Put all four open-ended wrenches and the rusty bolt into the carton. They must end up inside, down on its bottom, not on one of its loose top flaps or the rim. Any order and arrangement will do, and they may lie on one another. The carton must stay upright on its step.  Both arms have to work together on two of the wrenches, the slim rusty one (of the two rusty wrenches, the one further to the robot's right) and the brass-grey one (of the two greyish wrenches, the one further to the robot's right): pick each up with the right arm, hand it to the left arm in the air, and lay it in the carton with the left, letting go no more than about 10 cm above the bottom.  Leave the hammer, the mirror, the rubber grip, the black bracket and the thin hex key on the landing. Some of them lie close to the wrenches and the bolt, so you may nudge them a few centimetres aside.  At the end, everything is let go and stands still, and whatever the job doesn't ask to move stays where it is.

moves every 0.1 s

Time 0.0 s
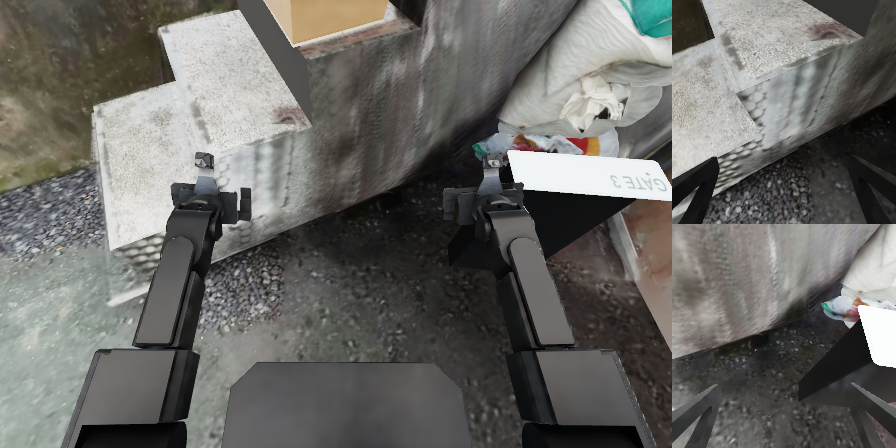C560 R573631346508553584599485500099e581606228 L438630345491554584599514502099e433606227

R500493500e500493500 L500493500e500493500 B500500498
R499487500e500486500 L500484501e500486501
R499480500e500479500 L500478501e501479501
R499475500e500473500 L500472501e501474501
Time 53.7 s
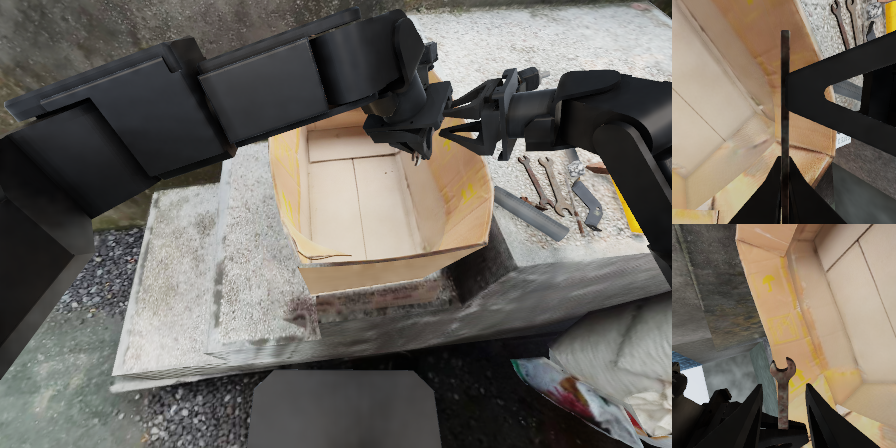C560 R540580342424548544541588475033e620574262 L535584329552585497577452457004e438547309

R519490490
R538488488498501496500e516492483 L491500504501502504498
R548491488497501492500e518489480 L482501507501504509498
R553500491495502489500 L468501515503505516498
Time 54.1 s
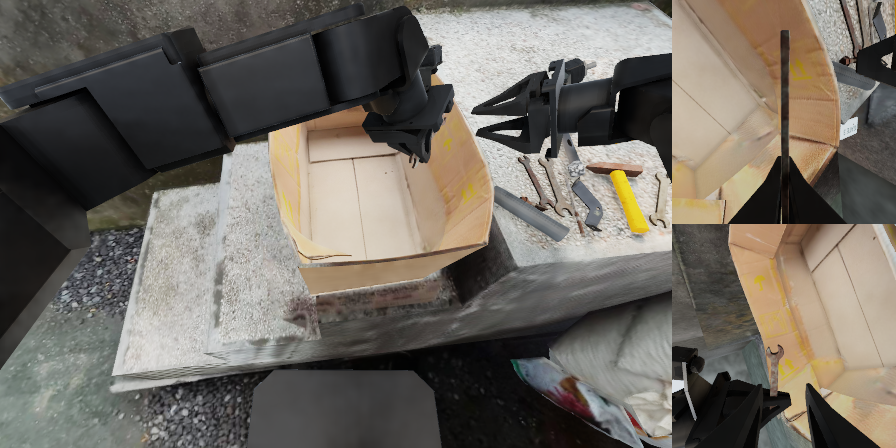C560 R553576337427555541547584472033e626569257 L533584328545589493577457452004e439543310

R561506493492502485500 L456502524505505520498
R569509497491503483500 L450506527505505523498
R569512501490503482500e524459491 L450509525504506525498
R569516500488503482500e518463493 L460518520504507525498
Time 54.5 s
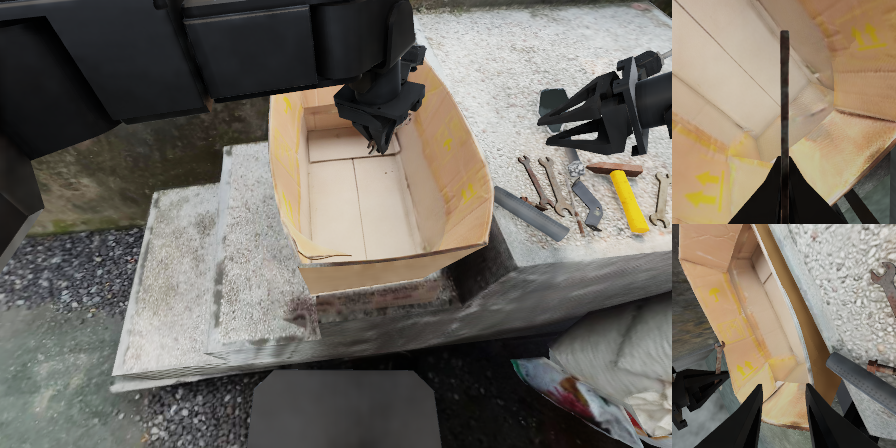C560 R578578334442574533565567464033e637553252 L517587334515599494578485440004e439528313

R566516500488503484500 L467525518504507524498e521464506
R570515500489504483500 L479537511503507525498e537474507
R572515499489504483500 L490539509505509526498
R571515498488504483500 L499546504503509522498
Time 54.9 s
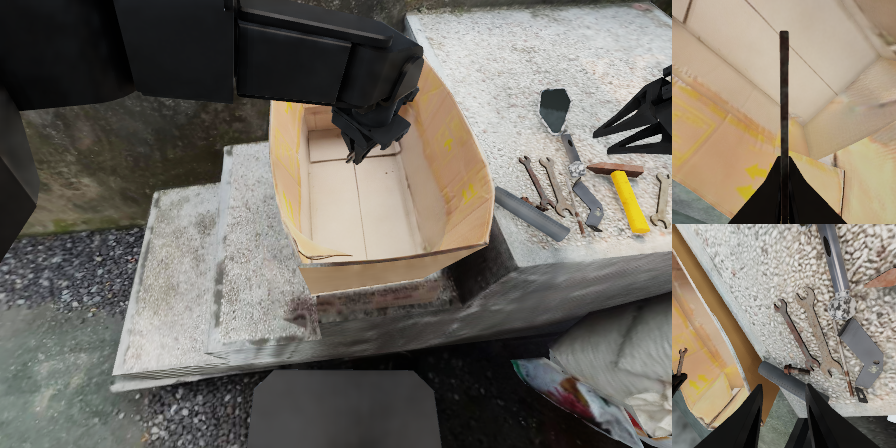C560 R603583333462590522578544456033e642541250 L510600338482598501570513430004e452521315

R572516497488504483500 L496552503502506519498
R572514497489504483500 L494559502501503514498e541526497
R573515495489505483500 L494562501500502510498e534533495
R568516496489505484500e500481509 L494561502500500506498
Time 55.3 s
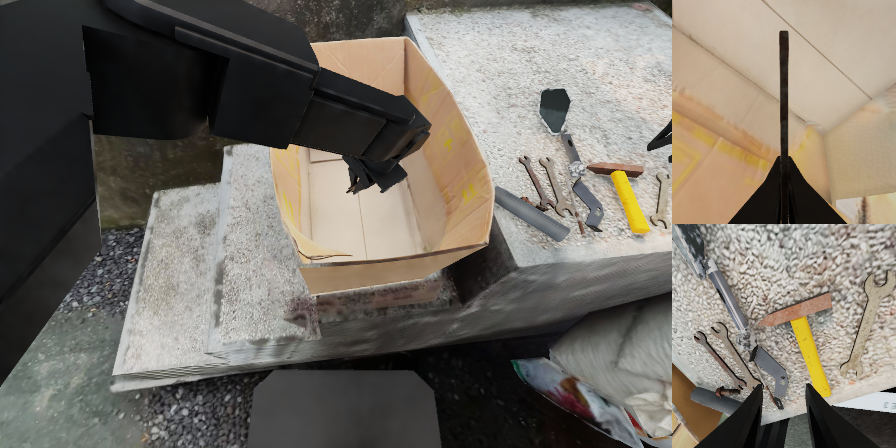C560 R629588333484598510585519452033e643534252 L510622338466594504562525425004e467531314

R563519495490505486500e498484511 L495564503501498503498
R552523495492505488500 L494561502500498503498
R540529493493505491500 L495555503e513549483
R522533496495503495500 L495543506502498502498e509542484
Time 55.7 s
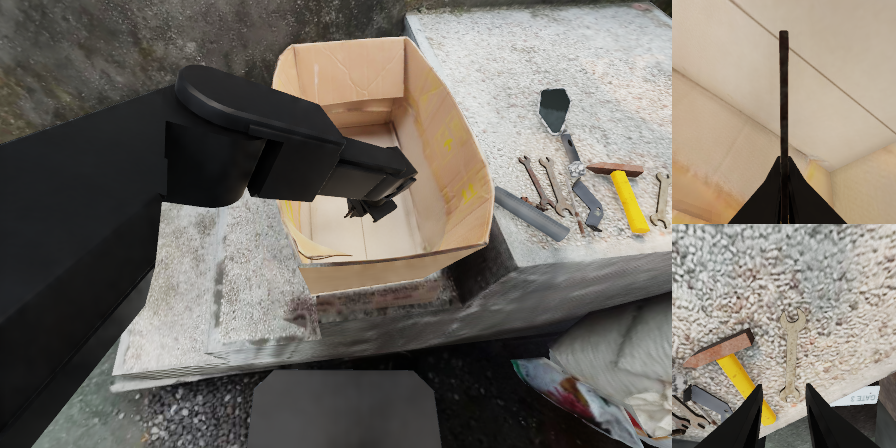C560 R647595332499600503585502447033e642531255 L509645339463593505559528424004e474548309

R507536498497501499500 L496537500499494499498
R500533496497500500500e495505510 L499522503501497500498
R500526495497501500500e496501509 L501512504
R503512497497501499500 L499504505
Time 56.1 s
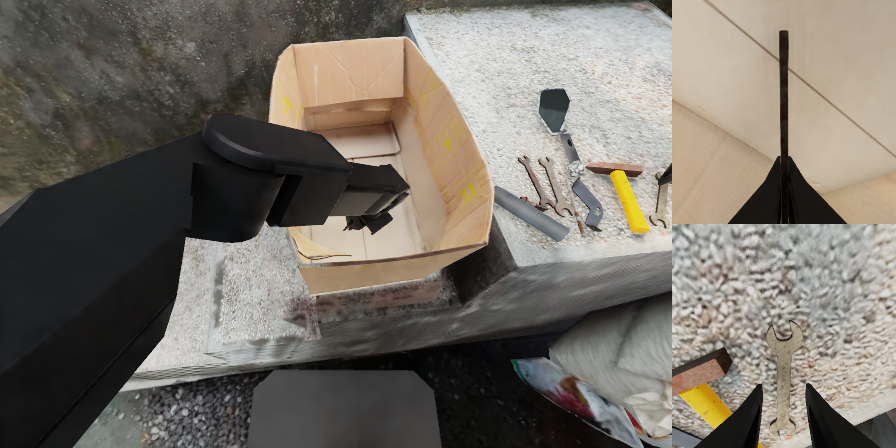C560 R647605331501600501585500448033e641533257 L509654338464593503562527426004e477557305

R502503501 L498501505e498505498
R499502502 L499501501e496505498
R498504501 L499503497498498498498
R498504501 L497502499
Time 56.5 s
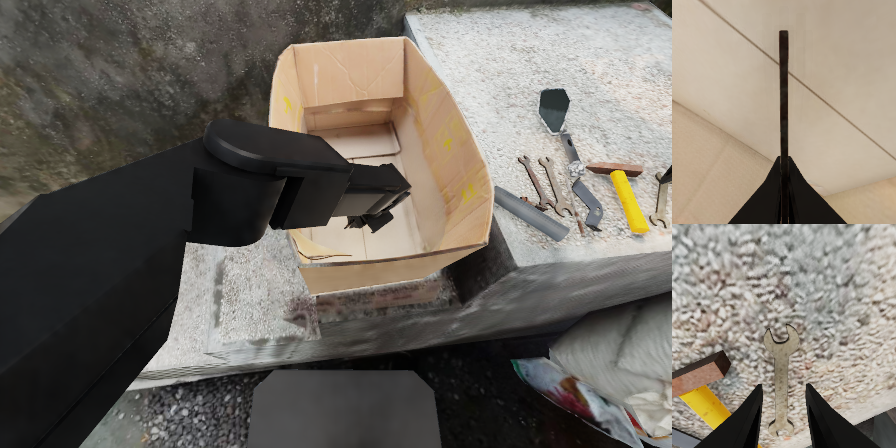C560 R648605331501600501585500447033e641533258 L509654339464593505561527426004e477558305

R498504501 L497501500
R499503500 L497500500
R499503500 L497500500
R500502501 L497501500
